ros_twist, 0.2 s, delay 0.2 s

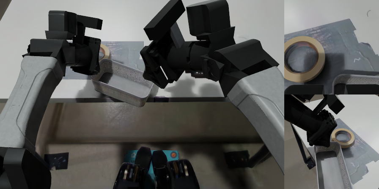R 454 5 176, 51 70 -50, 83 -56 6, 48. L 553 171 67, 65 -29 -70, -35 -93 6, 3. Camera 73 21 611, 58 2 -81, 0 -100 -2

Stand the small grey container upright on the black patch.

right_twist: {linear: {x: 0.000, y: 0.000, z: 0.000}, angular: {x: 0.00, y: 0.00, z: 0.00}}
right_gripper: {position: 0.048}
left_twist: {linear: {x: 0.020, y: -0.004, z: 0.008}, angular: {x: -0.03, y: -0.05, z: 0.01}}
left_gripper: {position: 0.000}
